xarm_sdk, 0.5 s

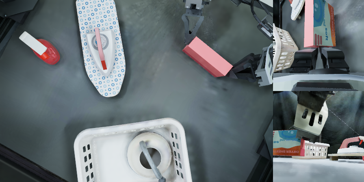R -77 58 81, 84 38 -39, -45 9 -89, 0. L -53 192 76, 45 -64 -62, -71 16 -68, 0. Camera 149 23 759, -6 -3 -100, -48 88 0
right.set_servo_cartesian([-77.3, 57.7, 80.8, -113.8, 14.0, -72.0])
right.set_gripper_position(0)
left.set_servo_cartesian([-53.4, 192.2, 76.4, -132.4, -22.8, -125.8])
left.set_gripper_position(0)

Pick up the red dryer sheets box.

right.set_servo_cartesian([-85.5, 58.1, 69.2, -110.6, 13.2, -69.4])
left.set_servo_cartesian([-58.6, 181.0, 70.8, -128.9, -23.5, -128.6])
